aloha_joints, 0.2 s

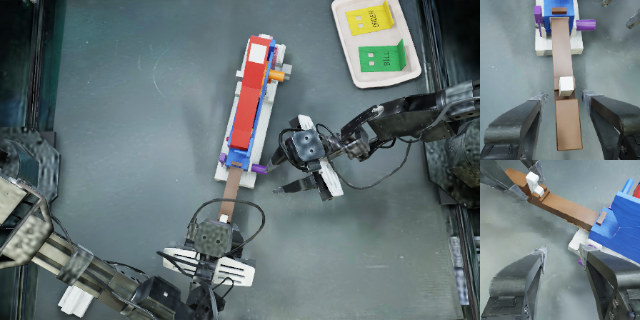R joints -4 -2 51 -57 -22 44, -42 -55 89, -27 77 -57, 95 31 -3, 31. L joints -37 33 -2 46 84 -128, -121 44 67, 74 -21 -64, -26 -96 2, 35. Camera -199 8 874, 24 0 -97, -4 -100 -1
[-0.637, 0.576, -0.043, 0.804, 1.463, -2.228, 0.58, -0.073, -0.027, 0.887, -0.993, -0.391, 0.761, 0.52]

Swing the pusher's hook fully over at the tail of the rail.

[-0.702, 0.650, -0.092, 0.854, 1.545, -2.266, 0.59, -0.073, -0.027, 0.887, -0.993, -0.391, 0.761, 0.52]
